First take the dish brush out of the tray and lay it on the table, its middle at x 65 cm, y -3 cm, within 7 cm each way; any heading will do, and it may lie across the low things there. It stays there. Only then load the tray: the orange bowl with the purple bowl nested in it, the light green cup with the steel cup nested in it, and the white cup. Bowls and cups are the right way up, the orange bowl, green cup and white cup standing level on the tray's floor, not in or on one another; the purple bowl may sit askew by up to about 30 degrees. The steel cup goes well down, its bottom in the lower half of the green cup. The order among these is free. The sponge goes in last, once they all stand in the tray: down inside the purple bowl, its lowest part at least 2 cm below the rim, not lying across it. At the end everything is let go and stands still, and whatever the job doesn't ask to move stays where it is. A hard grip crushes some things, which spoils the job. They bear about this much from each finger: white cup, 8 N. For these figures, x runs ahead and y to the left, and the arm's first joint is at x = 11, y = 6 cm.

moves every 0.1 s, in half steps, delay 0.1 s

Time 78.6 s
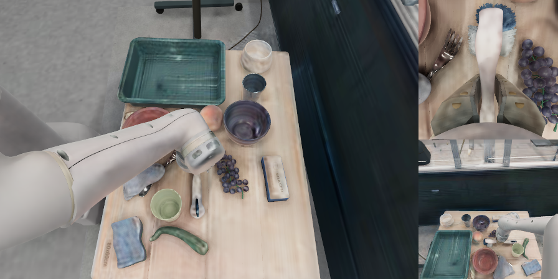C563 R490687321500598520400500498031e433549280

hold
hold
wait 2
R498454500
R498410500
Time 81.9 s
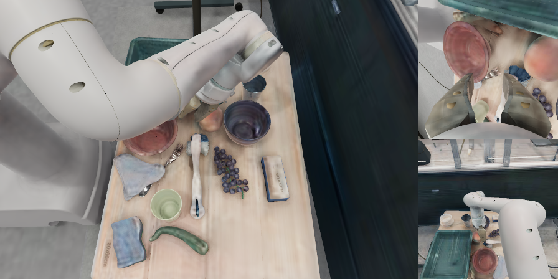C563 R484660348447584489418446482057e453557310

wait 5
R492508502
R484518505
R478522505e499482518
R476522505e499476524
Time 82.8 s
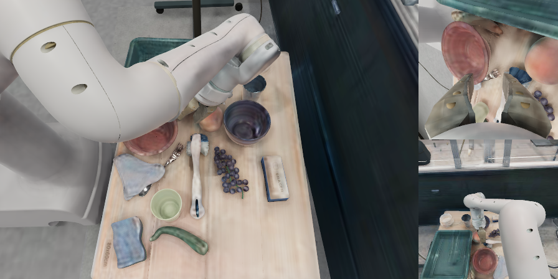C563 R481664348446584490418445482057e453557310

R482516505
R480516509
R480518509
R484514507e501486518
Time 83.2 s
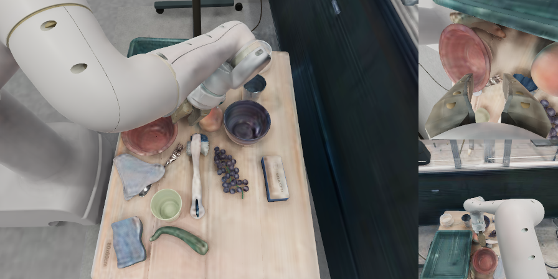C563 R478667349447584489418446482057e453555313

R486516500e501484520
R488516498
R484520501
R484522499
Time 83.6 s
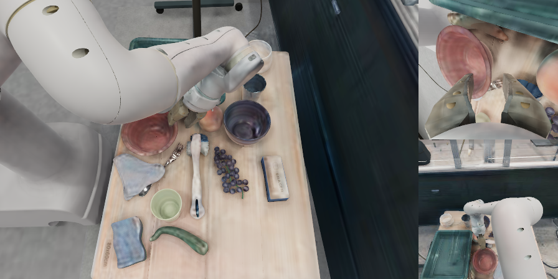C563 R476671349447584489418446482057e453554315

R482524499
R482524499e502498510
R482526499e502498510
R484522497
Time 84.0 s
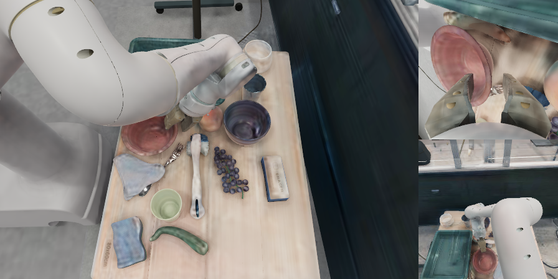C563 R473676348447584489418446482057e454554315

R486516498
R488514500
R492508500500500500460
R496504500500500500460
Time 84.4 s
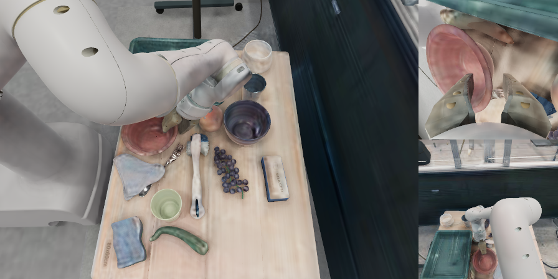C563 R471679347447584489418446482051e454555315

R498502502500500500460
R498500502500500500474
R498500502500500500487
R498500502500502500488
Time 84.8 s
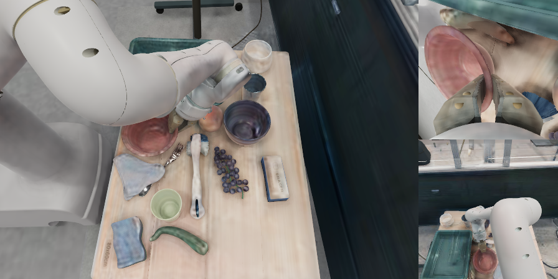C563 R470679347447584489418446482013e454555315

R498500502500502500488
R498454506
R498408508
R505388532
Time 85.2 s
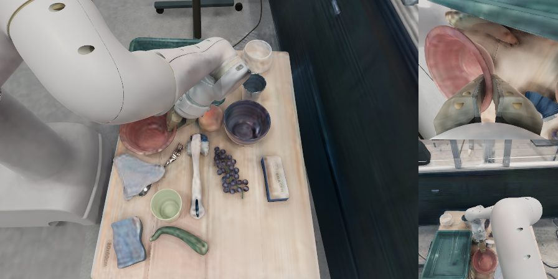C563 R469671348446583489418445482013e452551315

R504394554
R502396570
R502396572e475442543
R502436546e483460535
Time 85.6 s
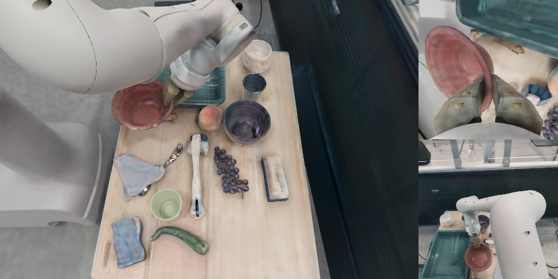C563 R469654358446583489418445483013e448543317

R505476516
R500496498
R500496498
R500496500
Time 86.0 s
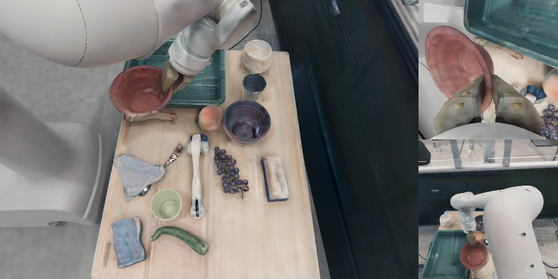C563 R469648361447584489418446482013e446538321

R502496500
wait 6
R498502508500504500490e500502500
R499512526500514496490e504506500
R498522552502530494490e506512498
R492530572502542496490e510518496
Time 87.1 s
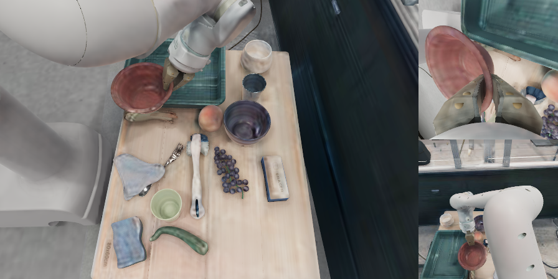C563 R470649366448585493415448489013e446539321

R491532582502550498490e514524496
R491528590502554502490e514526494
R493522588502554504490e514526494
R497518578502548506490e512524494
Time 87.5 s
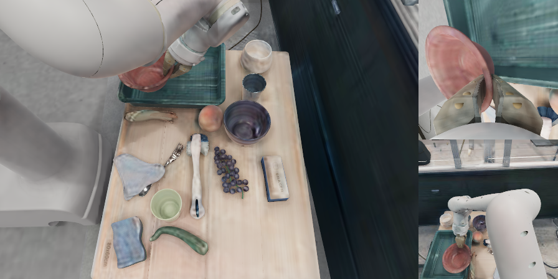C563 R469654383451586513417449521013e448542320

R496510562502538506490e510518496
R497508538502522506490e506512496
R496504514502508504490e504508498
R500504502
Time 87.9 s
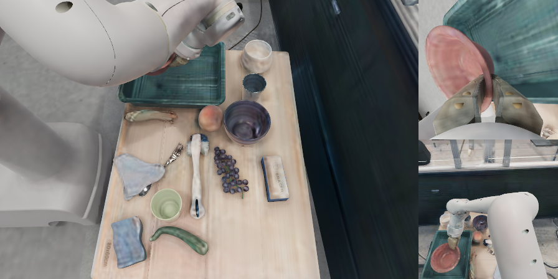C563 R468655394452584525425446538013e449545319

hold
hold
R498504500
R498504500
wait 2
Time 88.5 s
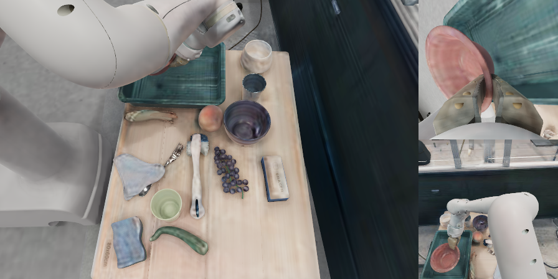C563 R468656394452584526426445538013e450546319

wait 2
R498510508
R498520514
R499526518
R499522516
R500524510
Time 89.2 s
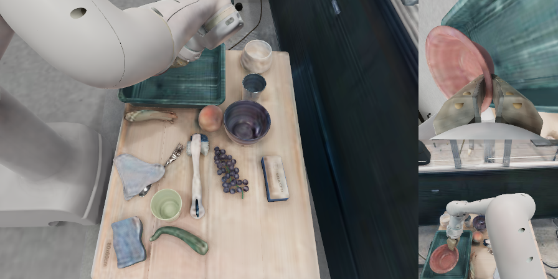C563 R468659396452584526426445539013e451548321

R502528502
R502532500
R502532500
R502532500
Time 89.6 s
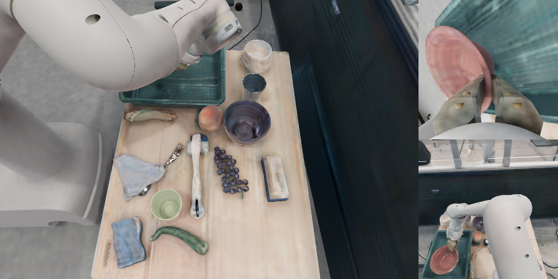C563 R468666397452584526426445539013e453551322

R502522500
R502522500
R502526500
R502530498
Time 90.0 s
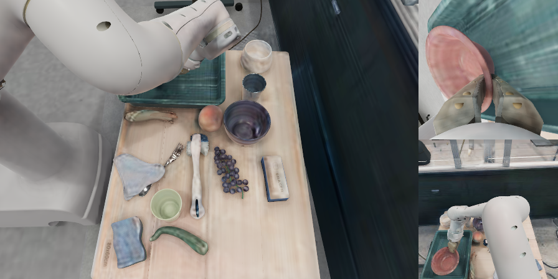C563 R468670397452584526426445539013e455554323

R502532500
R502532500
R502522500
R502516500
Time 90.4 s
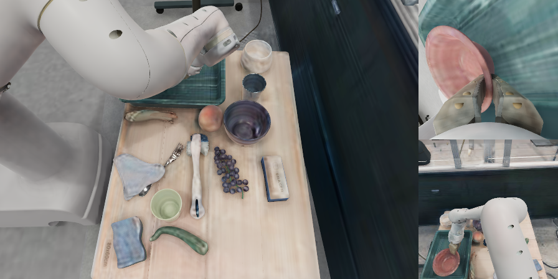C563 R468676397451583526426445539013e456557324

R504514500
R502510500500500498536
R502504500500500498536
R500500498498498498528
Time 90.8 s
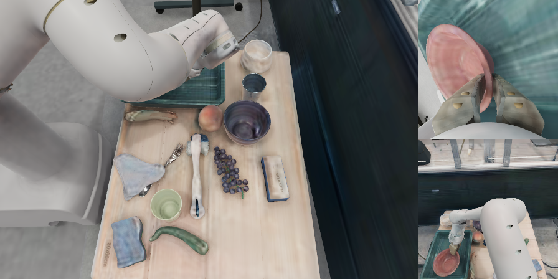C563 R468677397452584526426445539029e457558324

R502500498498498500509
hold
hold
hold
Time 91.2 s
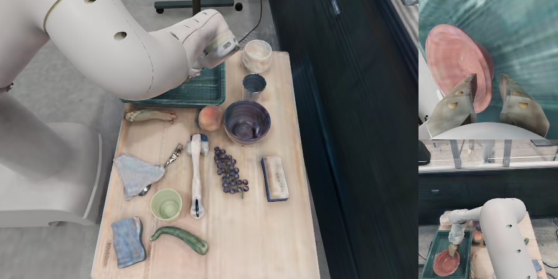C563 R468677397452584525426446539047e457558325

R514476492
R530450485
R541436483
R541434481
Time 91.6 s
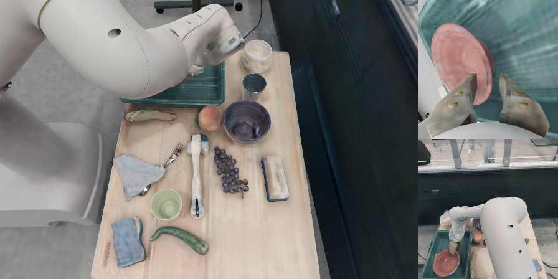C563 R471672395451584525426445539047e456556324

R551440470
R565446460
R569450454
R569452454
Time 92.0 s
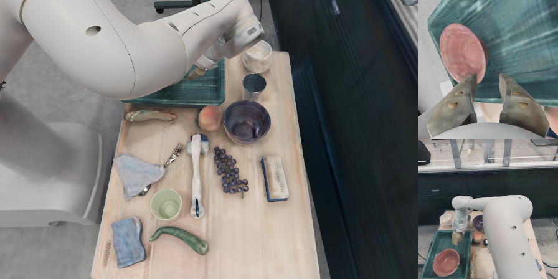C563 R483659388451584525426445539047e454553321

R567454454
R567456454
R539476473
R514496490
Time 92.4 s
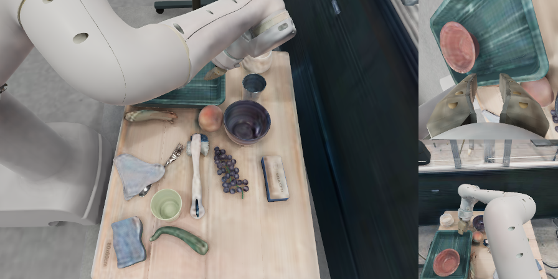C563 R495650380452584525425446539047e455554320

hold
hold
hold
R512504492500502496500e500504492
R545512471496506488500e503516482
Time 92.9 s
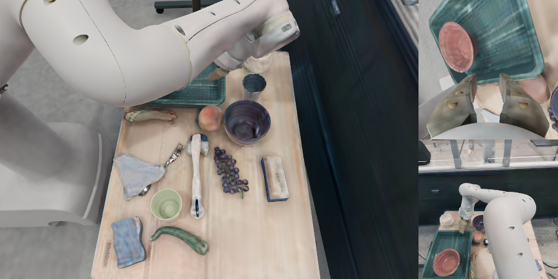C563 R496651379453584525425446539047e455555319

R586522441489514480500e507534470
R615530412483522475500e509548460
R630534388481530473500e508556452
R630532370479534473500e506560448
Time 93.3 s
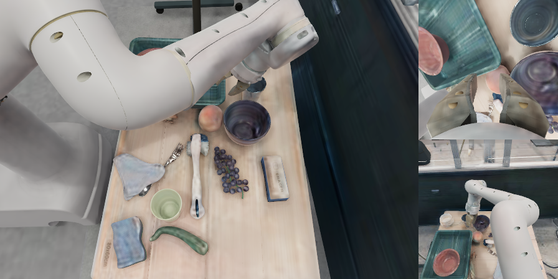C563 R514655366469593521423463551047e456561314

R614528362481536475500e502558450
R586522381485532480500e501546458
R551514418492522490500e499530474
R517508467496510498500e502516490
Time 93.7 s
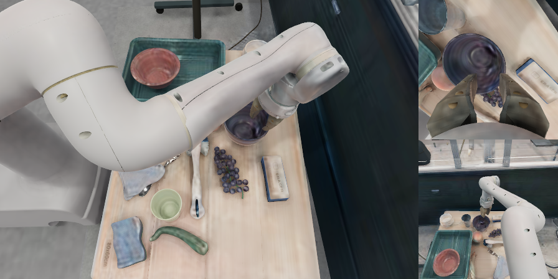C563 R535659342489598513432483571047e457570306

R502504494
hold
hold
hold
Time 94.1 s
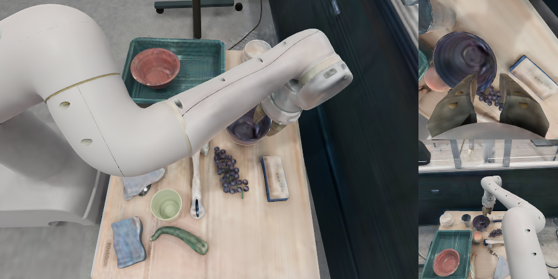C563 R536660339489599512434484573047e457572305

R504510496
R508522494
R510530492
R510526492
R504526498
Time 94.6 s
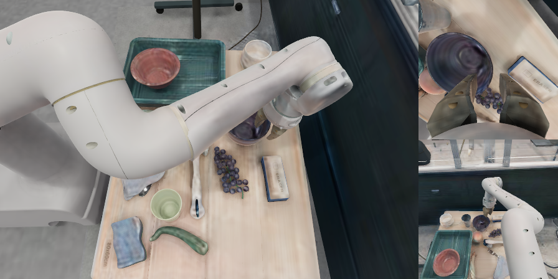C563 R538663338489599512434484573047e458574305

R500528502e504496508
R496532504e504494508
R496530502
R494530506
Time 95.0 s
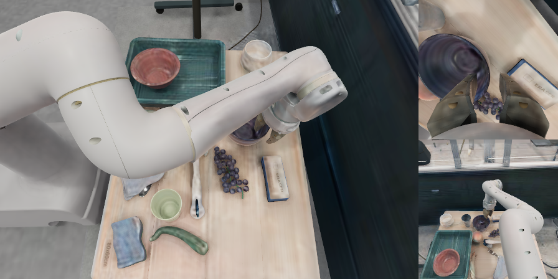C563 R538669338490599512434484573047e459576306

R494530504
R496524504
R496518502
R498510502500498500460
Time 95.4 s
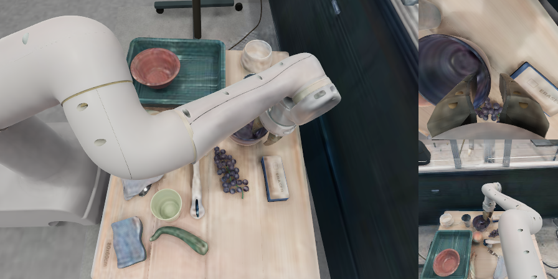C563 R537674339489599512434484573047e459577306

R498506502500498500460
R500502500500500500466
R500502500500500500485
R498502502500500500492
